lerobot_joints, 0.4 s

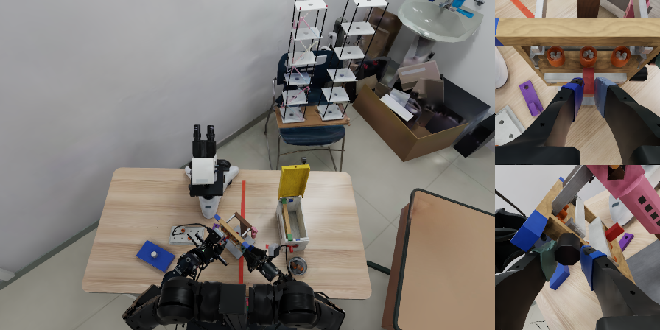R joints -4 39 -53 86 60 23 34, 234 -11 169, 67 74 -1, 52 -48 -70, 20. L joints 7 -44 26 119 -31 -1 30, 257 67 180, 61 -54 -58, -66 -75 0, 9. Camera -104 -26 1325, 52 1 -85, 3 -100 1
{"right_j1.pos": -3.5, "right_j2.pos": 38.8, "right_j3.pos": -52.6, "right_j4.pos": 86.4, "right_j5.pos": 60.4, "right_j6.pos": 23.4, "right_j7.pos": 34.4, "right_grip.pos": 20, "left_j1.pos": 6.9, "left_j2.pos": -43.8, "left_j3.pos": 26.3, "left_j4.pos": 118.8, "left_j5.pos": -30.6, "left_j6.pos": -1.4, "left_j7.pos": 29.7, "left_grip.pos": 9}

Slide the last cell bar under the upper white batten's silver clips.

{"right_j1.pos": -3.5, "right_j2.pos": 38.8, "right_j3.pos": -52.6, "right_j4.pos": 86.4, "right_j5.pos": 60.5, "right_j6.pos": 23.3, "right_j7.pos": 34.5, "right_grip.pos": 7, "left_j1.pos": 3.8, "left_j2.pos": -41.4, "left_j3.pos": 28.0, "left_j4.pos": 117.1, "left_j5.pos": -29.6, "left_j6.pos": -1.5, "left_j7.pos": 30.9, "left_grip.pos": 0}
